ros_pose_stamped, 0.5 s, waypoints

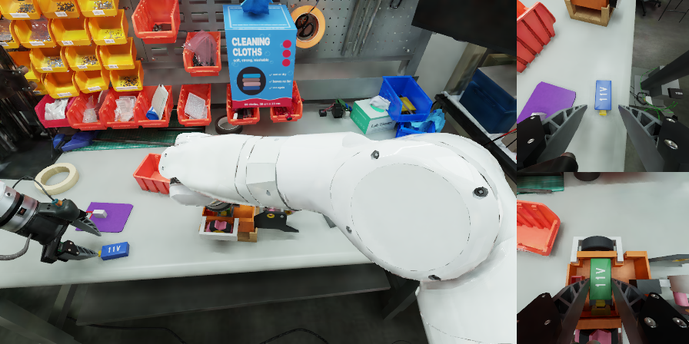R 537 52 84, 46 -9 -88, -19 -98 0, 31. L 476 364 55, 4 -47 -88, -100 -10 1, 47. Camera 96 17 658, 68 -8 -73, -12 -99 0
right_pose: {position: {x: 0.5374, y: 0.0517, z: 0.0844}, orientation: {x: 0.966, y: -0.093, z: 0.241, w: 0.022}}
right_gripper: {position: 0.0315}
left_pose: {position: {x: 0.4760, y: 0.3641, z: 0.0551}, orientation: {x: 0.720, y: -0.650, z: 0.177, w: 0.166}}
left_gripper: {position: 0.0473}

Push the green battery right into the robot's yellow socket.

right_pose: {position: {x: 0.5374, y: 0.0517, z: 0.0744}, orientation: {x: 0.966, y: -0.097, z: 0.237, w: 0.020}}
right_gripper: {position: 0.0000}
left_pose: {position: {x: 0.4766, y: 0.3638, z: 0.0545}, orientation: {x: 0.725, y: -0.645, z: 0.175, w: 0.164}}
left_gripper: {position: 0.0477}
